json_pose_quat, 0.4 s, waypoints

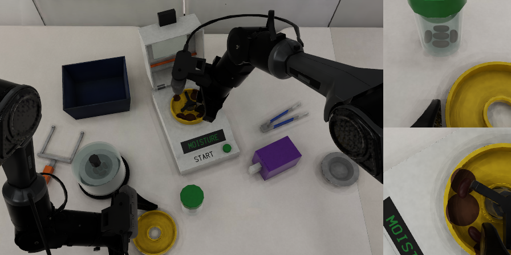R 416 -6 71, 5 33 -94, 99 -16 0, 18. L 156 87 17, 9 -77 -63, -99 -12 1, 99. Camera 3 7 713, 49 1 -87, 1 -100 0
{"right": {"position": [0.416, -0.006, 0.071], "rotation": [0.111, -0.749, -0.640, -0.130], "gripper": 0.018}, "left": {"position": [0.156, 0.087, 0.017], "rotation": [0.288, 0.676, -0.598, 0.319], "gripper": 0.099}}

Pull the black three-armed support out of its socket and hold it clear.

{"right": {"position": [0.417, -0.006, 0.072], "rotation": [0.111, -0.750, -0.639, -0.131], "gripper": 0.006}, "left": {"position": [0.159, 0.085, 0.023], "rotation": [0.292, 0.671, -0.597, 0.329], "gripper": 0.100}}
